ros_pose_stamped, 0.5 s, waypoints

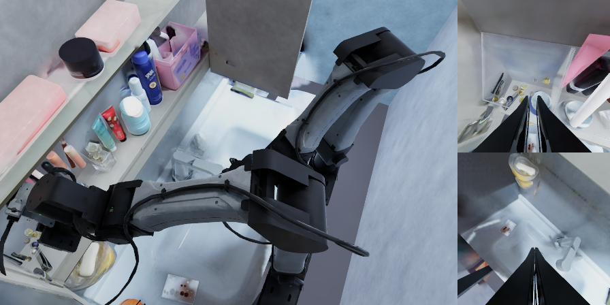R 222 69 378, 60 36 -71, 67 -71 20, 2. L 464 300 544, 79 23 -56, 28 -96 0, 14. Camera 66 333 1133, 21 -46 -86, -91 -41 0
right_pose: {position: {x: 0.2219, y: 0.0687, z: 0.3783}, orientation: {x: -0.845, y: -0.378, z: -0.375, w: 0.047}}
right_gripper: {position: 0.0022}
left_pose: {position: {x: 0.4644, y: 0.3001, z: 0.5437}, orientation: {x: -0.874, y: -0.127, z: -0.464, w: 0.065}}
left_gripper: {position: 0.0141}

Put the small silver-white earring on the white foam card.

right_pose: {position: {x: 0.2219, y: 0.0687, z: 0.3784}, orientation: {x: -0.846, y: -0.378, z: -0.374, w: 0.047}}
right_gripper: {position: 0.0015}
left_pose: {position: {x: 0.4827, y: 0.3077, z: 0.5283}, orientation: {x: -0.874, y: -0.127, z: -0.464, w: 0.065}}
left_gripper: {position: 0.0138}
